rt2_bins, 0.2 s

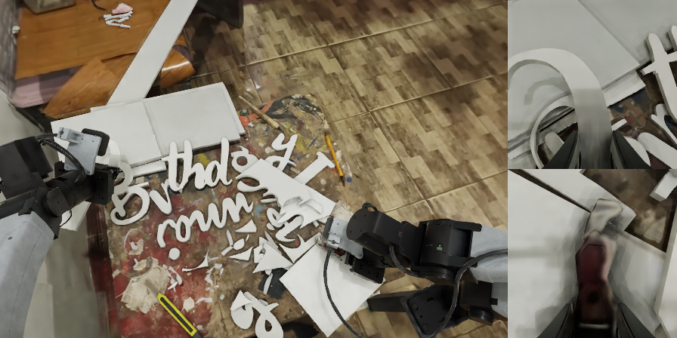R 163 -138 25, 23 24 -94, 75 -66 1, 28. L 482 278 120, 58 -34 -74, -53 -85 -2, 22. Camera 131 88 695, 39 -15 -91, -35 -94 0

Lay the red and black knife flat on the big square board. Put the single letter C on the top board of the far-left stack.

0 128 128 128 128 128 128 194 170 141 129 128 131 170 212
